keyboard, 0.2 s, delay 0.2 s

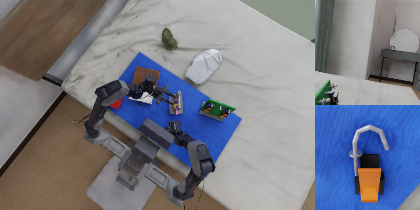R 30 1101 -31, -44 90 9, -17 1 -98, 51. L 83 899 166, 88 3 -47, -46 -15 -88, 36. Camera 1204, -1 99 16, 100 1 0

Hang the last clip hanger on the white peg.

R> a5 f17 w2 z5
